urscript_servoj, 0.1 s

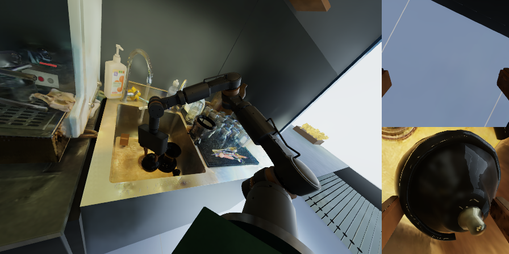R joints 36 59 140 94 107 -63 -46, 510 -366 -50, -23 -4 -97, -96 -16 23, 58. L joints -85 -89 106 -102 19 45 -21, 394 423 -442, 44 1 -90, -3 -100 -3, 72. Base. Head -55 45. Camera 252 -35 457, 34 -78 -52, -70 -58 41
servoj([0.6365, 1.0352, 2.4422, 1.6403, 1.8620, -1.1001, -0.8106]) # right
rq_move(51) # right
servoj([-1.4788, -1.5466, 1.8458, -1.7872, 0.3379, 0.7824, -0.3657]) # left
rq_move(0) # left
set_base([0.000, 0.000, 0.0000])
set_head([-0.9593, 0.7834])

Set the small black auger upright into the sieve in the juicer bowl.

servoj([0.7065, 0.9743, 2.4729, 1.6746, 1.8616, -1.1937, -0.9522]) # right
rq_move(195) # right
set_head([-0.9578, 0.7835])
